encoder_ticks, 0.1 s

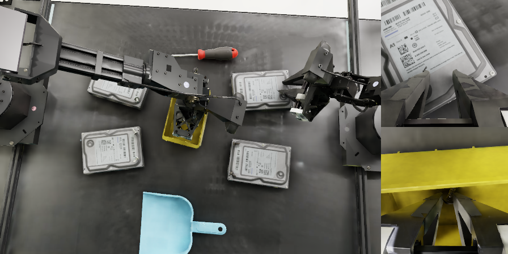R joints 1 34 -3 0 61 13, -11 -3 19, 1 -3 -100, 98 -20 2, 8. L joints -21 -11 80 0 -24 1, -94 231 43, -26 -65 -71, -93 37 0, 20. Camera 175 22 774, -20 -3 -98, -7 100 -1
2062,2430,2016,2046,2739,2199,8,1814,1927,2954,2046,1772,2060,20

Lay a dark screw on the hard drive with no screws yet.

2065,2393,1995,2047,2783,2201,0,1814,1927,2954,2044,1780,2058,20
